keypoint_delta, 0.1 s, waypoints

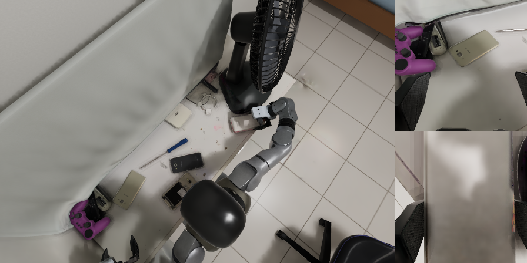R 257 870 306, -53 84 -9, -18 -1 98, 74. L -245 690 -165, -35 58 73, 89 -4 45, 82. Camera 884, 0 96 28, 100 0 0

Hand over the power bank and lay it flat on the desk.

R500502498499500512503501488
